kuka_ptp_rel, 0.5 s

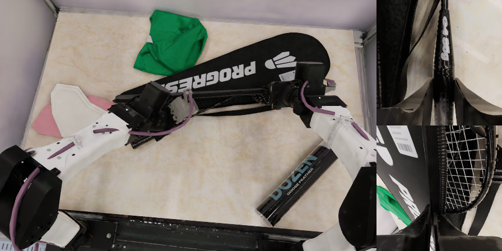R joints 7 113 74 -16 -1 88, 482 -212 61, 55 8 -83, -82 -13 -56, 2. L joints -29 106 64 -21 14 25, 332 93 28, 24 -42 -87, -84 -54 3, 26. Camera 149 3 776, 25 3 -97, 10 -99 -1

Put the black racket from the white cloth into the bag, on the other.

R: GRIP(0.0)
L: PTP_REL {A1 -2.93, A2 4.60, A3 5.38, A4 -0.25, A5 -1.70, A6 -3.17}
L: GRIP(0.0)
